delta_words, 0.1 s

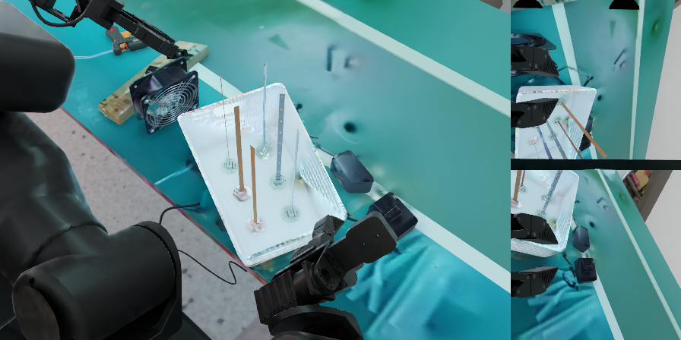R 140 726 352, 36 67 65, 57 39 -72, 38. L -185 669 759, 74 67 -1, 33 -37 -87, 37. Camera 914, -1 83 56, 100 1 0

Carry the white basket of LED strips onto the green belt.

R left 26 down 8 away 8 tipnear 3 cw 2 tipleft 3 close 1 L right 24 down 20 tipnear 1 ccw 1 tipleft 4 close 1
